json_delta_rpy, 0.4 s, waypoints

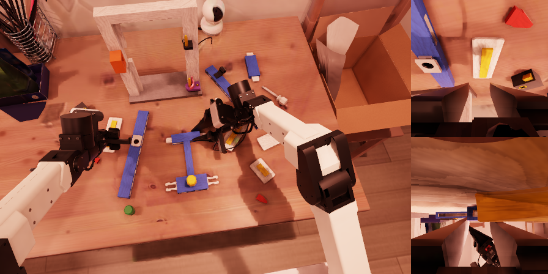R 482 -31 21, -2 87 -50, -100 0 2, 27. L 512 220 58, 64 -11 -76, 21 98 3, 31. Camera 152 -4 752, 40 -7 -91, -16 -99 0

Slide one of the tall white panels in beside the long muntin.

{"right": {"position": {"x": 4.4, "y": -3.6, "z": -6.9}, "rotation": {"roll": -1.6, "pitch": -0.7, "yaw": -1.0}, "grip": 0.00}, "left": {"position": {"x": 4.4, "y": 8.6, "z": -6.4}, "rotation": {"roll": -0.8, "pitch": 0.5, "yaw": -1.5}, "grip": 0.34}}
